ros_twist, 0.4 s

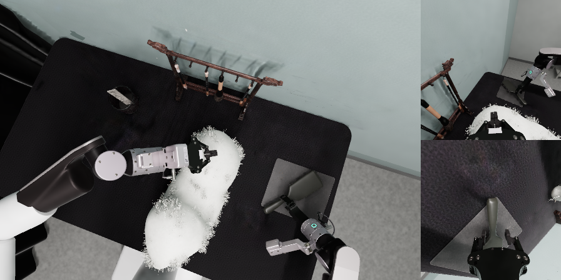R 508 -348 53, 24 34 -91, 56 72 41, 45. L 581 -39 313, 40 -77 -50, -89 -46 0, 0. Camera 570 -37 972, 6 2 -100, 35 -94 0

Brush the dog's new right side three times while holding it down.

right_twist: {linear: {x: 0.009, y: 0.021, z: -0.056}, angular: {x: 0.01, y: 0.01, z: 0.01}}
right_gripper: {position: 0.038}
left_twist: {linear: {x: -0.010, y: -0.008, z: -0.074}, angular: {x: 0.00, y: 0.00, z: 0.00}}
left_gripper: {position: 0.000}
